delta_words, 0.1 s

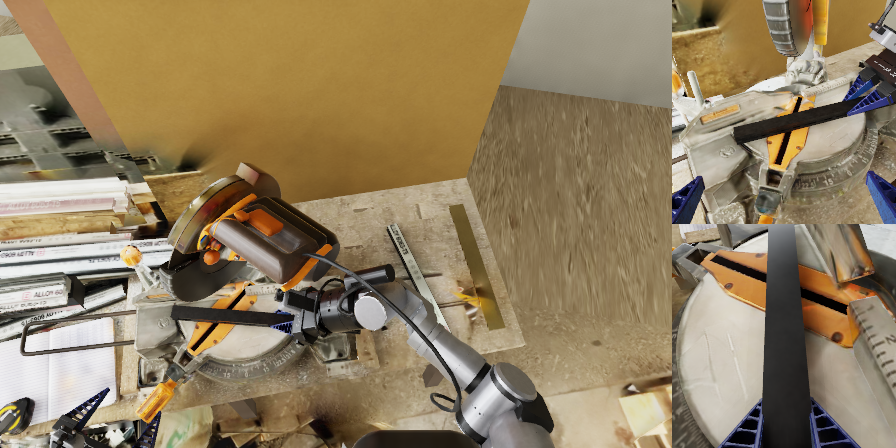R -142 1091 381, -84 54 7, 9 0 100, 27. L -361 927 173, 36 25 90, 93 0 -37, 103. Camera 1196, -1 87 50, 100 1 0

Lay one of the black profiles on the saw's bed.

R left 2 up 1 away 3 tipaway 0 close 11 L close 1
